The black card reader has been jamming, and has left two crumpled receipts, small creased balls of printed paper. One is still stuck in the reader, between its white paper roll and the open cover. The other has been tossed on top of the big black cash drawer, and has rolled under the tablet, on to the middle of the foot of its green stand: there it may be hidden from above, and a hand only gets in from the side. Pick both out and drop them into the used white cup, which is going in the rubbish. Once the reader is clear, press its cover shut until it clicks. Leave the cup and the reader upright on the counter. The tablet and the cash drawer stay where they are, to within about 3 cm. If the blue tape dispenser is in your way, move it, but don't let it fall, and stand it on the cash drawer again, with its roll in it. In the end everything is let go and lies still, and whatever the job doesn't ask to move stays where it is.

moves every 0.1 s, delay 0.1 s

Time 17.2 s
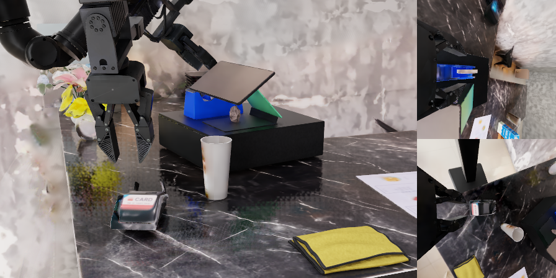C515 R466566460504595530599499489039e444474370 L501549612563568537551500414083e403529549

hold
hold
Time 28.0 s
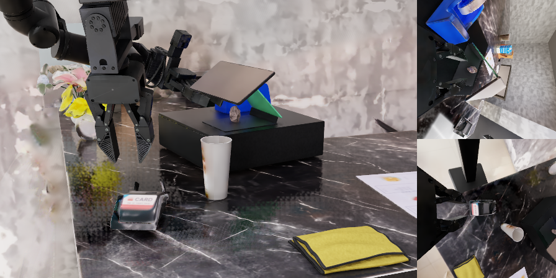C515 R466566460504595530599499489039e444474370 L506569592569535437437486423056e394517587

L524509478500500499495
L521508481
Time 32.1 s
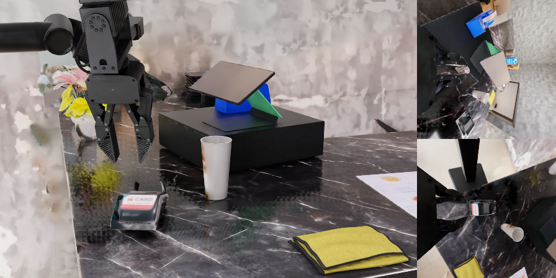C515 R466566460504595530599499489039e444474370 L472561581581548466463496407022e341515572

hold
hold
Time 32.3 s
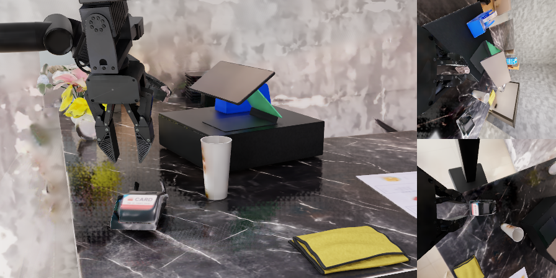C515 R466566460504595530599499489039e444474370 L472561581581548466463496407022e341515572

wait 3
L504500496e503501501
L513501487498500499490e508505501
L526500472496501499490e516509502
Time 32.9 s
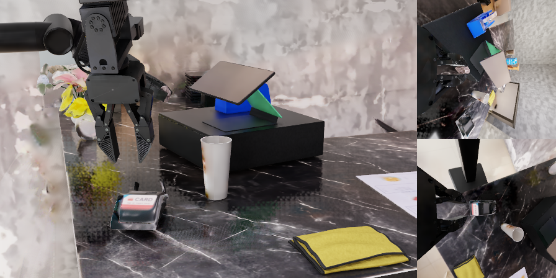C515 R466566460504595530599499489039e444474370 L473561580581548466464496407022e342516572

L536500460496501499490e524512504
L543497448496502498490e530514504
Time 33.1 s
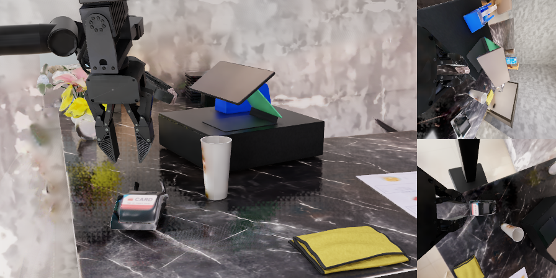C515 R466566460504595530599499489039e444474370 L479562574581547465464493407022e345518572

L545495437496503498490e535514504
L543494431498504499490e539513505
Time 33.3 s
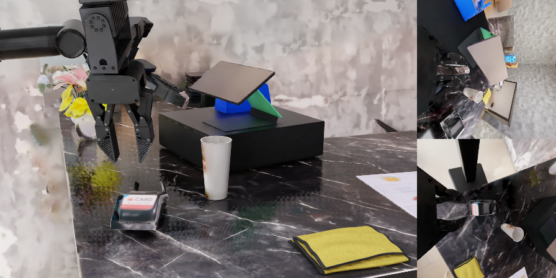C515 R466566460504595530599499489039e444474370 L487562564581546464464491407022e351520573

L538493427500506500490e542511506
L532493427502506501490e543509506
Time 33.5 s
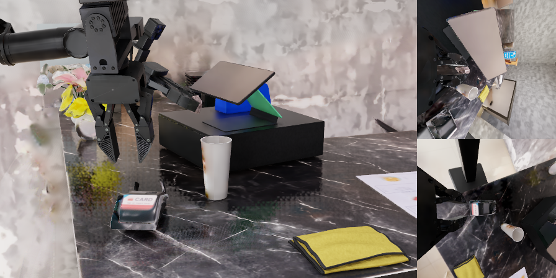C515 R466566460504595530599499489039e444474370 L494562554581545462463490408022e357522573

L525494432504506501490e542506506
L517495438505507500490e538503505
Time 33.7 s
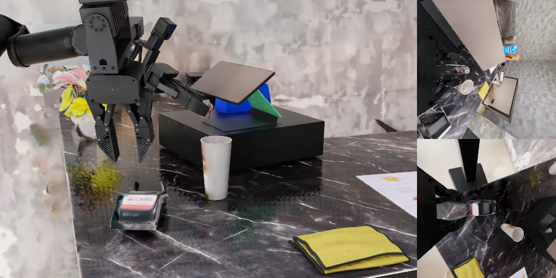C515 R466566460504595530599499489039e444474370 L501562536578548460459491409022e367524574

L510497448506507500490e533501505
L505499459507506500490e528499505
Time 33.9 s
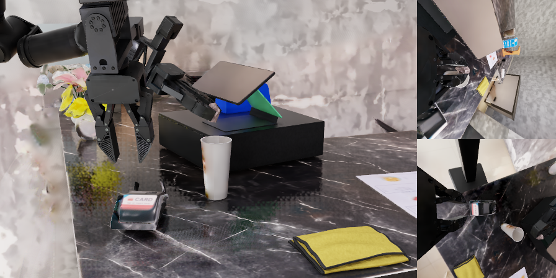C515 R466566460504595530599499489039e444474370 L504562525576550459456494411022e374525575

L503499471506504500490e521499504
L502499483503503500490e513499503
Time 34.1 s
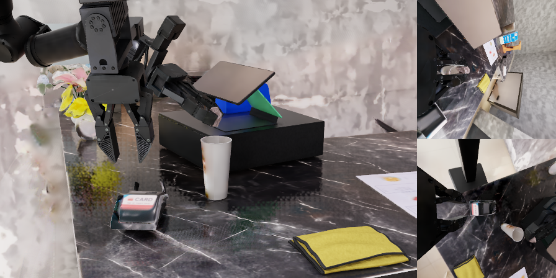C515 R466566460504595530599499489039e444474370 L504562519575552459453497412022e378525576

L501499493e506499502
hold
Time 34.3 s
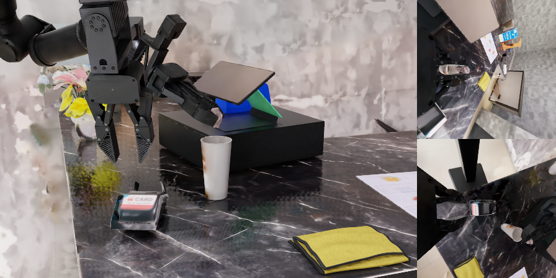C515 R466566460504595530599499489039e444474370 L505562514574553458451499413022e381525576

hold
hold
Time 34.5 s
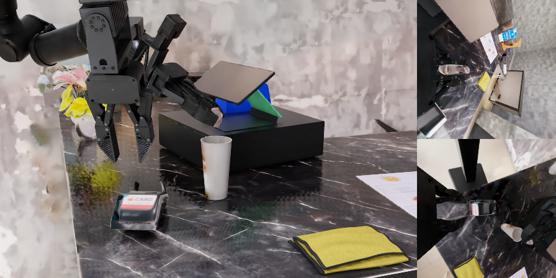C515 R466566460504595530599499489039e444474370 L505562514574553458451500413022e381525577

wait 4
L500498500500500500525
L500497500500500500525
L500494500500500500521
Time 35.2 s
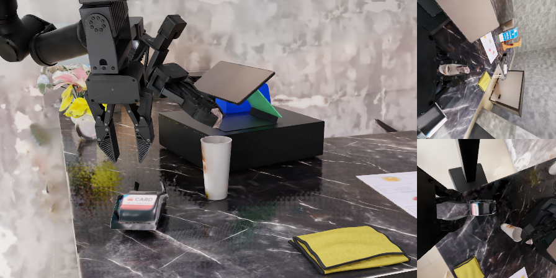C515 R466566460504595530599499489039e444474370 L505562514574553458451500413031e381525577

L501493501500500499508
L501481501500500498513
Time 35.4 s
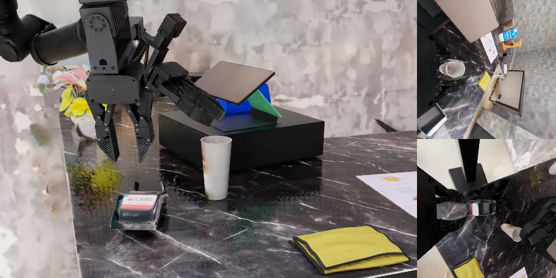C515 R466566460504595530599499489039e444474370 L505561514574553458451499413044e381525577

L500471500500500498512
L502455500499500496527
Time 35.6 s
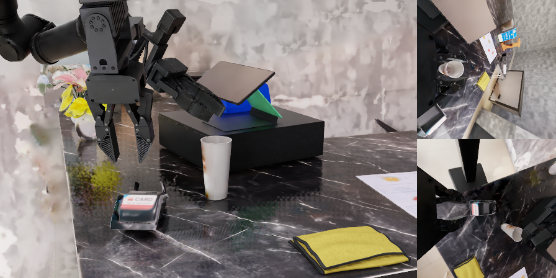C515 R466566460504595530599499489039e444474370 L504557514574553458451500413050e382524577

L502446500498500495522
L503463500498500496515
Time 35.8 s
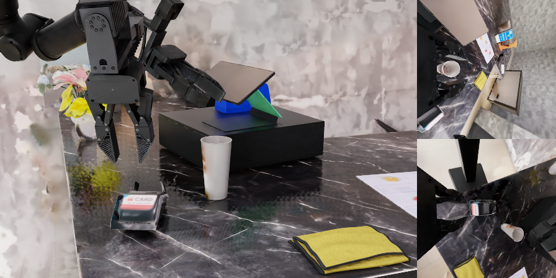C515 R466566460504595530599499489039e444474370 L504549514575551458451500413065e382524578

L502485500499500498505
hold
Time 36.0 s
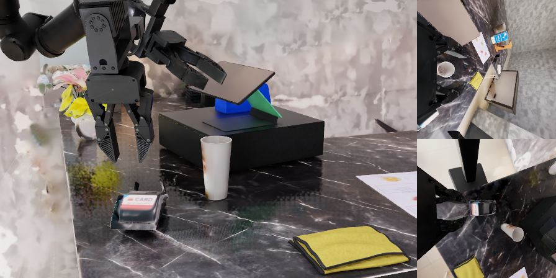C515 R466566460504595530599499489039e444474370 L505543515576549457451500413074e383524578

hold
hold
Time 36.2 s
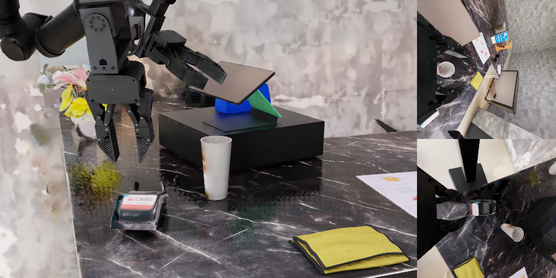C515 R466566460504595530599499489039e444474370 L505543515576549457451500413074e383524578

hold
hold
hold
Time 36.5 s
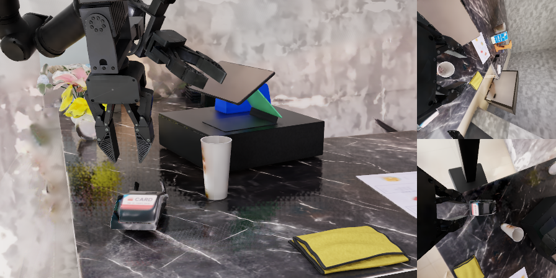C515 R466566460504595530599499489039e444474370 L505542515576548457451500413074e383524578

hold
hold
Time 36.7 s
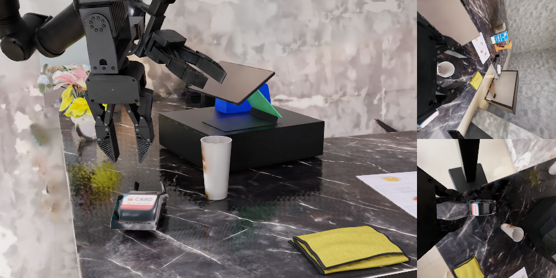C515 R466566460504595530599499489039e444474370 L505542514576548457451500413074e383524578

hold
hold
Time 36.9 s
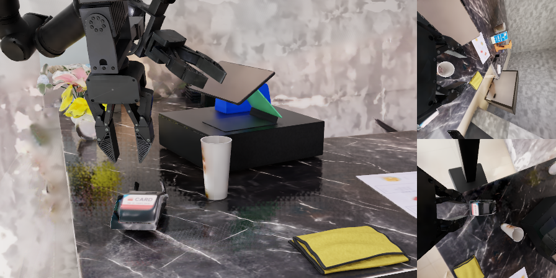C515 R466566460504595530599499489039e444474370 L505542514576548457451500413074e383524578

hold
hold
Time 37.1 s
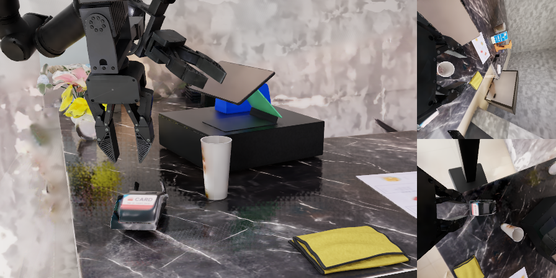C515 R466566460504595530599499489039e444474370 L505542514576548457451500413074e383524578

hold
hold
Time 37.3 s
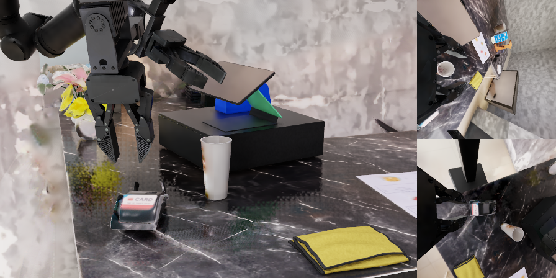C515 R466566460504595530599499489039e444474370 L505542514576548457451500413074e383524578

done
